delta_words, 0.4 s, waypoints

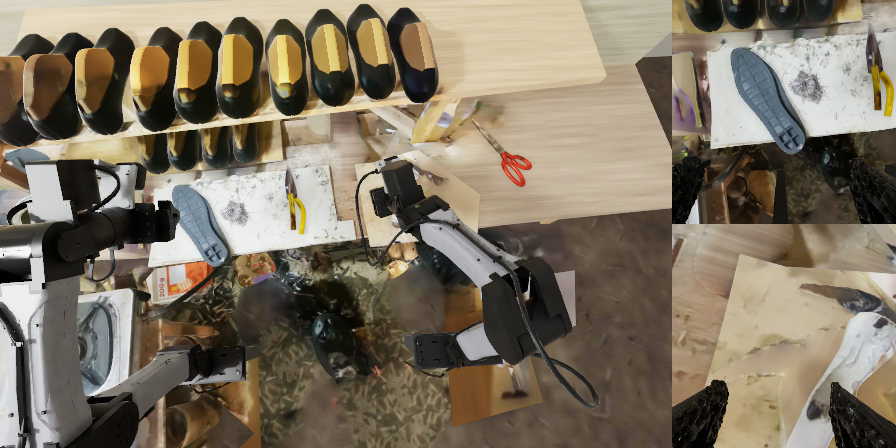R 132 806 336, -10 82 56, 95 -8 29, 62. L -341 585 196, 1 89 46, 100 -1 1, 89. Camera 878, 0 96 30, 100 0 0

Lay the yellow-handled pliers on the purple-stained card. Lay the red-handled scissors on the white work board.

R right 64 up 29 away 3 tipaway 1 ccw 4 tipleft 3 open 1 L right 42 down 40 away 36 tipnear 3 ccw 5 tipleft 1 close 5
